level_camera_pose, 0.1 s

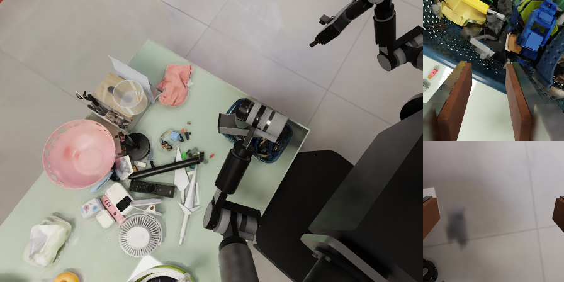R 413 988 688, -22 96 17, 67 2 74, 74. L 100 988 298, 6 100 7, 99 -5 -13, 21. Camera 1146, 0 96 27, 100 0 0
R603747422478596517567502574074 L525747325506600507599495487021

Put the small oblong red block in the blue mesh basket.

L520747323505600508599494515020
